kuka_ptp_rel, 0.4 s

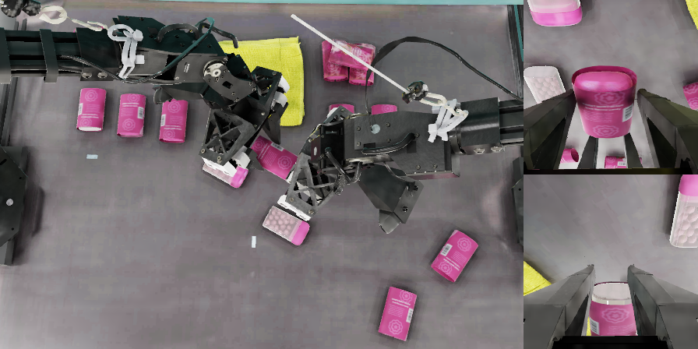R joints -4 13 20 -8 44 -151, 48 -52 73, 11 22 -97, -88 48 0, 21. L joints 17 18 10 -22 49 -122, 77 6 73, -19 -32 -93, 87 -49 -1, 41. Camera -169 6 806, 28 1 -96, 2 -100 0

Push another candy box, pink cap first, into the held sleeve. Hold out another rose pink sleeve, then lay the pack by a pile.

R: PTP_REL {A1 12.35, A2 -4.92, A3 7.86, A4 -9.35, A5 2.25, A6 37.04}
R: GRIP(34.0)
L: PTP_REL {A1 4.21, A2 -4.60, A3 7.01, A4 -3.52, A5 8.31, A6 30.85}
L: GRIP(29.5)
